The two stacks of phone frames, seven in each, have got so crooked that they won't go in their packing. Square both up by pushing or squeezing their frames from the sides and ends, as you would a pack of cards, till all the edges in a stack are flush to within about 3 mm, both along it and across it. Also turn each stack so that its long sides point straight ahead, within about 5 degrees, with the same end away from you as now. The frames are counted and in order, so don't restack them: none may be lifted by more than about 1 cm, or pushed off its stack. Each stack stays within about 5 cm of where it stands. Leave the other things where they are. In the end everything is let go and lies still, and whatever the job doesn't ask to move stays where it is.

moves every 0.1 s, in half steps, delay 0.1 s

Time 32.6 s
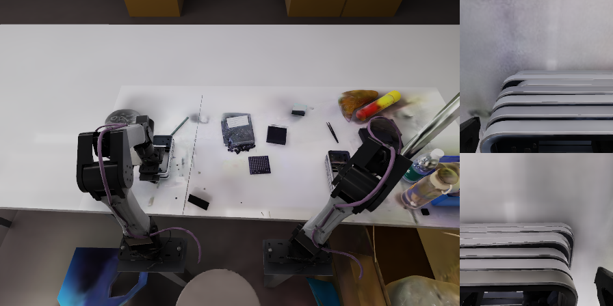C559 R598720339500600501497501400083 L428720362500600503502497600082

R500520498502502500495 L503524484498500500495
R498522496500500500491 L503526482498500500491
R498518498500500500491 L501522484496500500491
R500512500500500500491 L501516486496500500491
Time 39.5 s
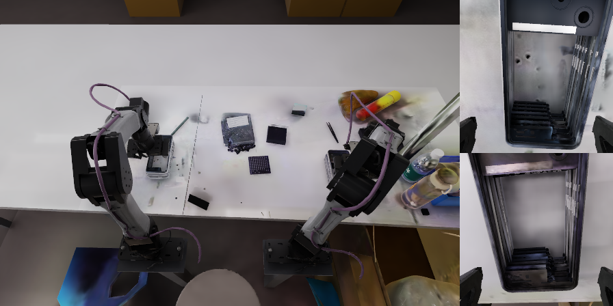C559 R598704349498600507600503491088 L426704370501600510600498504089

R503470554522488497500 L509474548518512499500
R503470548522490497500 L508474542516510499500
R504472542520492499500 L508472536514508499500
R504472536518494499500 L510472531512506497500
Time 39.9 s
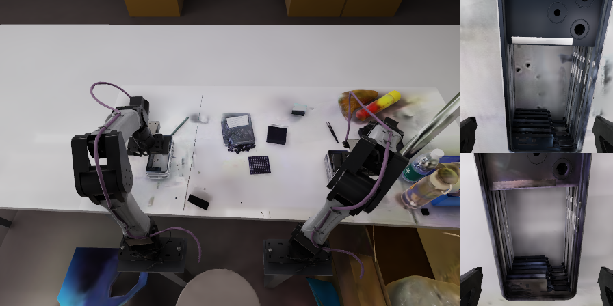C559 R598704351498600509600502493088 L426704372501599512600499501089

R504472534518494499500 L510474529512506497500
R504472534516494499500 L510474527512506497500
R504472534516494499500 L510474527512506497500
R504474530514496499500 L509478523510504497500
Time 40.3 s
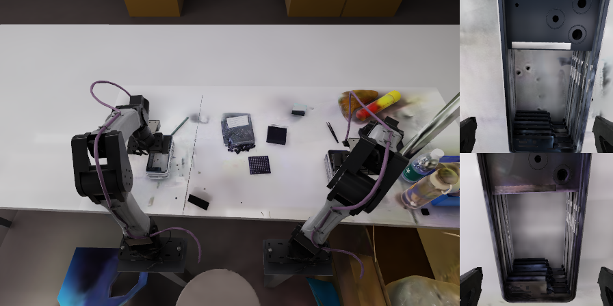C559 R598702354498599513600503495088 L426702374501599514600499500089

R499482520510496499500 L507484516508504498500
R496490508506498500500 L504492508
R498494502 L502494502
R500494500 L500494502
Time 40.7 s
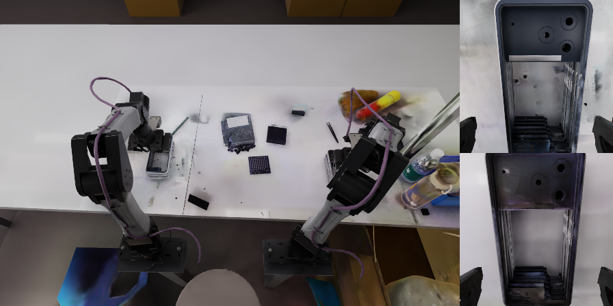C559 R598701356497599516600503496088 L427701375503599516600498498089

R500494500 L500496502
R500494498 L498496502
R500496498 L498496502
L498496500
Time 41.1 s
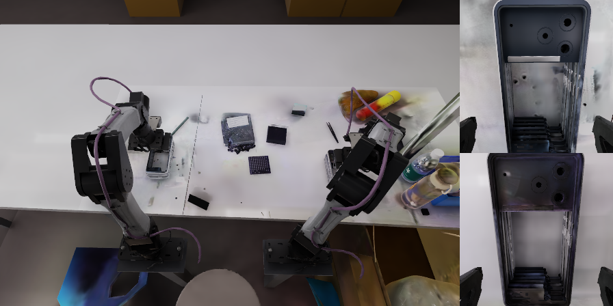C559 R598700356498599517600503496088 L427701376503599516600497498089

L498496500
R500504496 L500496500
R500504496 L498496500
R500504496
R500504496
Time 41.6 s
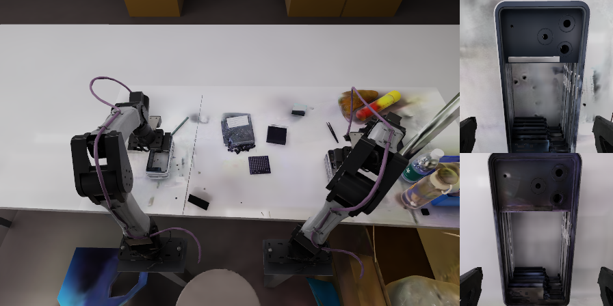C559 R598700356498599517600503496088 L427701376503599517600498498089

R500504496
R500504496
R498514500 L502510502
R498520502 L506518504
R498526504 L506524504
R500526506 L508530502
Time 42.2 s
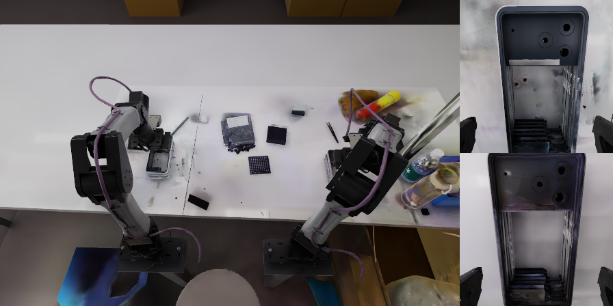C559 R598702356498599517600503497088 L427700377503598519600498498089

R500526508 L508538498494498500500
R500528506 L508542494492496500500
R498532506 L508548492490496501500
R498534504496504502500 L507550488490496501500
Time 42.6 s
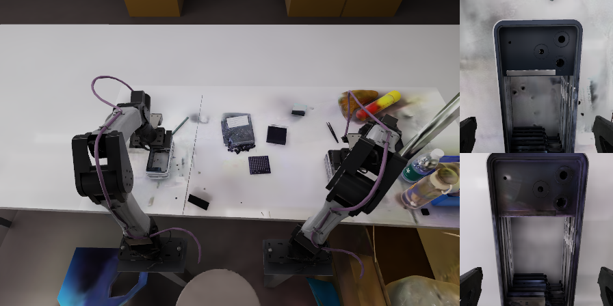C559 R598703357499598518600502497088 L428701379503598521600498497089

R500528502496504502500 L503544488490496501500
R500522502 L501538486490496501500
R502518500 L501532488490496501500
R500518500 L501532486490496501500
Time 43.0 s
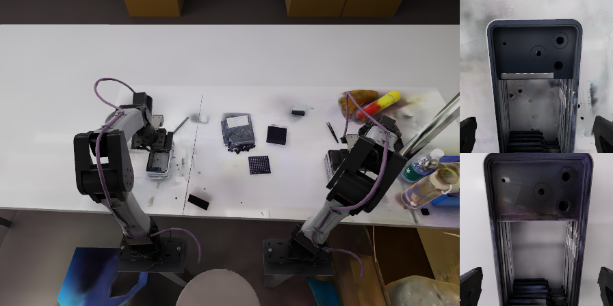C559 R597705358499598519600501496088 L428703379503598522600498497089

R500518498494502502500 L501532486488496501500
R500518498494502502500 L501532486488498501500
R500516498494500502500 L501528486490498501500
R500508498 L501518488494498500500
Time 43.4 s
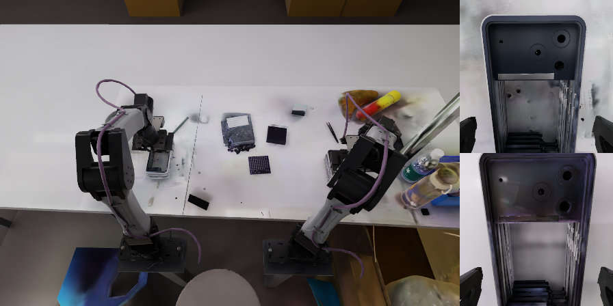C559 R597707357498599517600503495088 L429706378503598518600497498089

L500506494
hold
hold
hold
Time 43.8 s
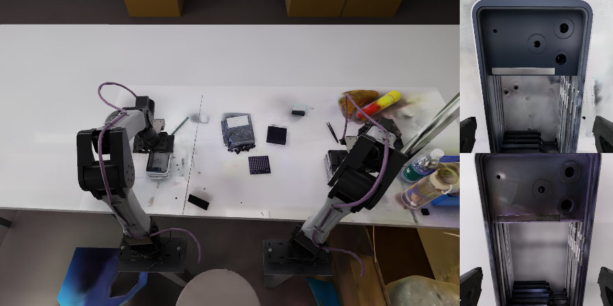C559 R597707357498599516600502495088 L429707377503599517600497499089

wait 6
R502502502 L498504502
R502506504 L498510504
R502516504 L498518504
R504524506 L498528502
R504532504 L498534500
R500538502 L498536500
